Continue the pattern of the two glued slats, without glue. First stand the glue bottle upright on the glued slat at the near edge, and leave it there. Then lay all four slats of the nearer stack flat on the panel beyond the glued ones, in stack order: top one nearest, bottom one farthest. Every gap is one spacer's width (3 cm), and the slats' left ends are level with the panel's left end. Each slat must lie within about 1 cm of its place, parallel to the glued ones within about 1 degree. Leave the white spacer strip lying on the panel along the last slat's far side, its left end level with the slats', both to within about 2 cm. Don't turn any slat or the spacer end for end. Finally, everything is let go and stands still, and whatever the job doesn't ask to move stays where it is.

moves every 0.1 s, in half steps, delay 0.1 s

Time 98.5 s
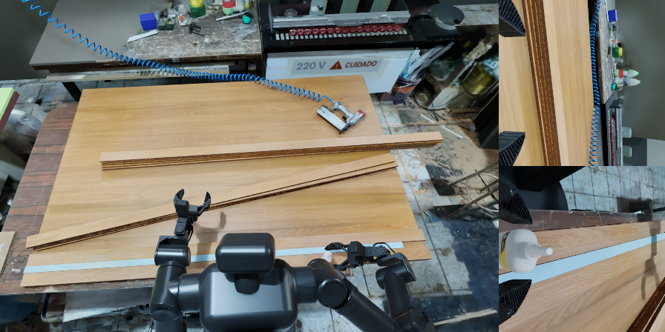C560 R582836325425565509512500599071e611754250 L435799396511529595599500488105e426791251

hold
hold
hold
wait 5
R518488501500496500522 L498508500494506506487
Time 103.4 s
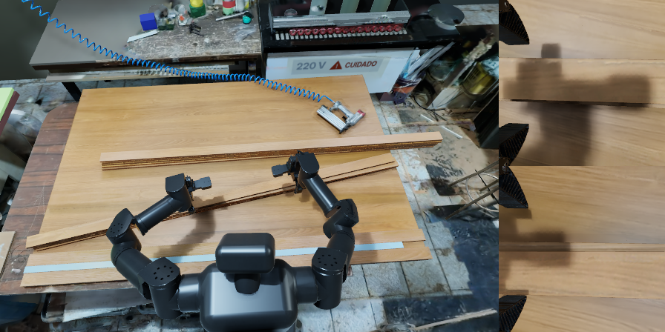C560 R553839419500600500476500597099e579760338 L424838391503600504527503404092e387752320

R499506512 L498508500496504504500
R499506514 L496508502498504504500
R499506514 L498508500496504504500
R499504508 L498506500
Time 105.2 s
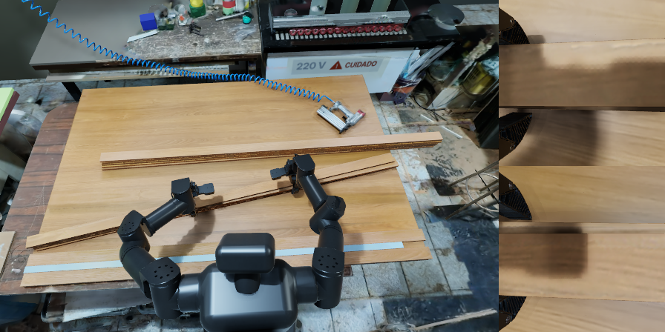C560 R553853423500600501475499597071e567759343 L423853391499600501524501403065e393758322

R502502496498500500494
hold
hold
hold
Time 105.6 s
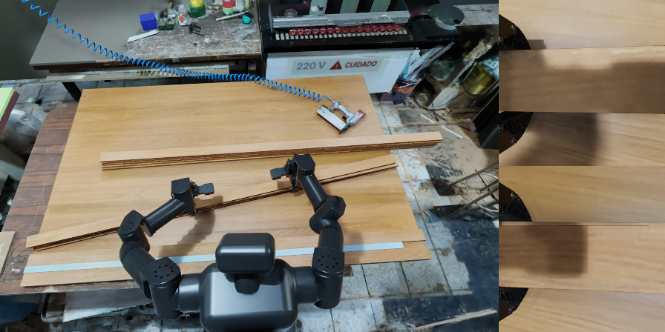C560 R553853423500600500475500597061e567759343 L423853391499600501524501403060e393758322

R502502494 L500502494
R501504490 L501504492
R501506482500502500500 L501504488
R502506476 L501504484
R503506464498502500500 L502504476498502500500
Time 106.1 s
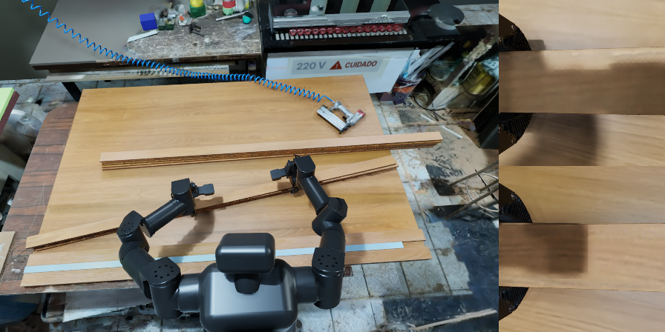C560 R553853422500600501476499597060e570761341 L423853390499600501524501403060e392758321

R503506454 L502504470498504500500
R502506448498502500500 L502504468
R502506448498504500500 L502504468500504500500
R499506458 L500504474
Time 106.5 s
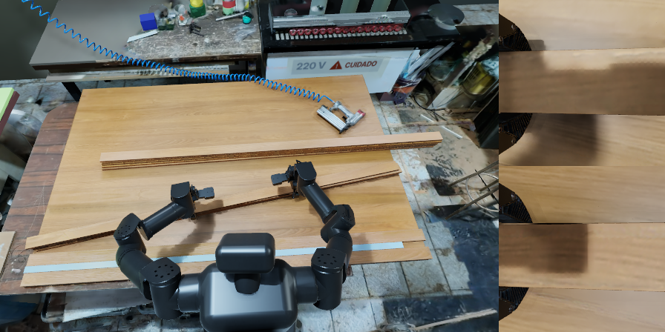C560 R554853415501600502479498598060e578765335 L424853386500600501522501402060e390758319

R498504468 L500504478
R496500494498500502512 L498500498498500500512
R495498512498498502512 L499498512498500500512
R496492522498498500509 L499496520500500500509
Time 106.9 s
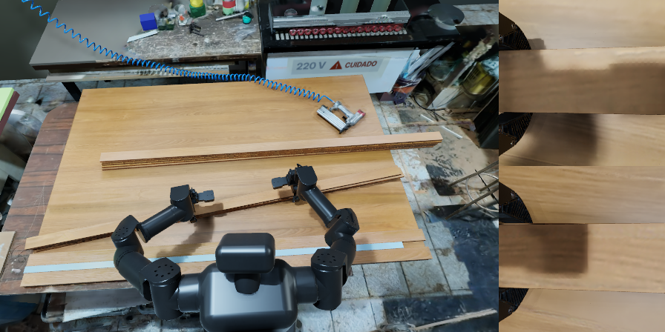C560 R554854410501600501480499598062e581767331 L424853383500600501521501402062e388758317

R496490524 L498494522
R497492518 L497494520
R497488518 L499494518
R497488518504502502500 L499494520
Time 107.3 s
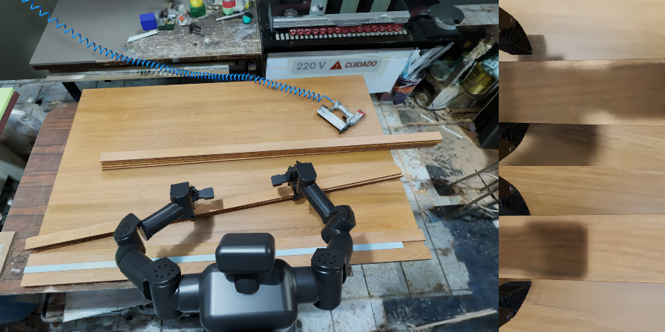C560 R554854413501600499479501598072e578766335 L424853386500600500521500402072e390758319

R497488520 L498494524
R494488522506502500500 L498492528
R495488518 L498492524
R495490512 L499492520
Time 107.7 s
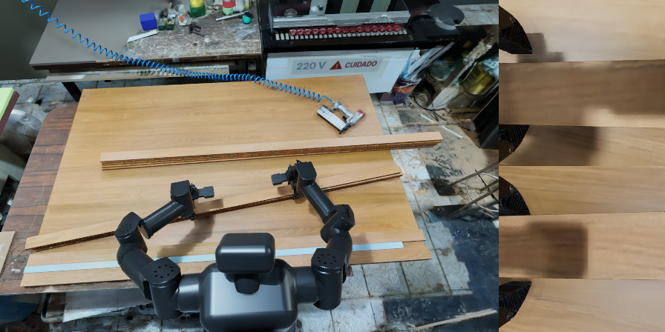C560 R554853415501600500480500598072e577765335 L424853387500600498521498402073e391758320

R495492510 L499492518
R495492510 L499492518
R495492510 L499492518
R495492508 L499492518
R496494506 L499492516
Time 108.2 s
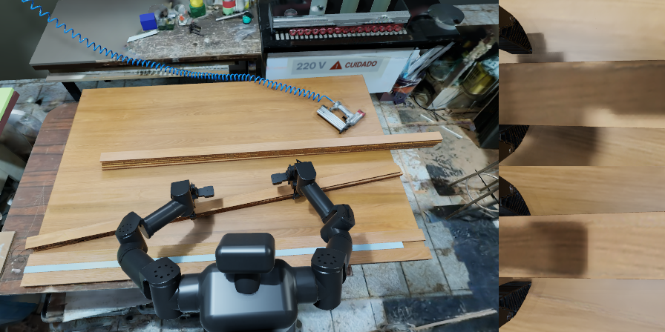C560 R554853415501600501480500598072e577765335 L424853387500600499521499402073e391758320

R496496506 L499492516
L499492514
L499494510
L499494508
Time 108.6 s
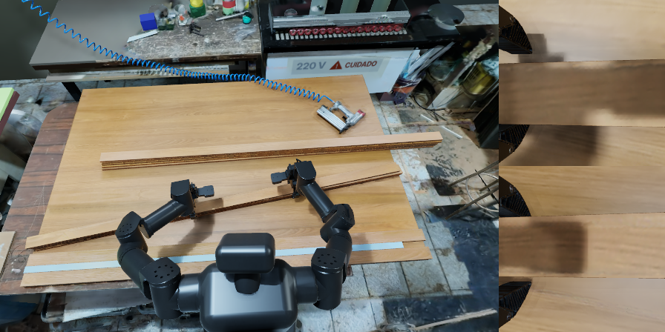C560 R553852416501600502480498598072e577765336 L424853388500600499521499402073e392758321

L499496508
R500500504 L498496522502504500500
R499500512502502502500 L498496534
R501500518504504502500 L495494546504504502500
R501502518504506500500 L496494550
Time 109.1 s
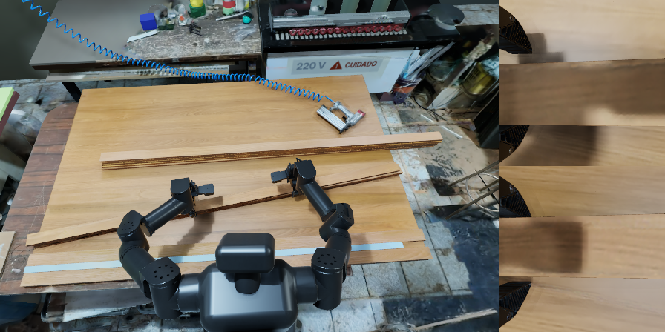C560 R553851418500600503481497598072e576764337 L423853392500600499519499402074e393758322

R501502518504506500500 L496494550502504500500
R503502518 L496494550504504500500
R505502518504504500500 L494494550506504500500
R503502518504506500500 L496494550506504500500
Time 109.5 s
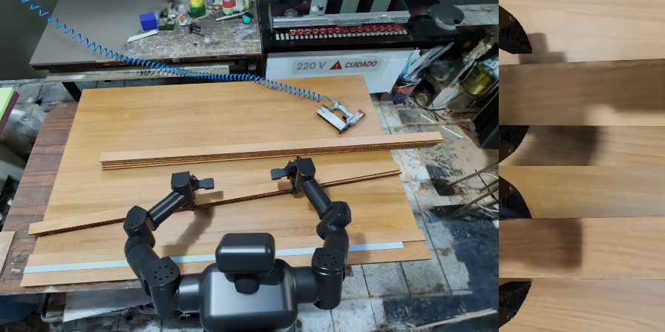C560 R552851423499600507484493598072e573763339 L423853400500600500516500401074e398757327

R503504516504506498500 L496494552508504503500
R503502518504504498500 L496494552508504503500
R503504518504504500500 L496494550508504501500
R505504518504506500500 L496494550508504501500
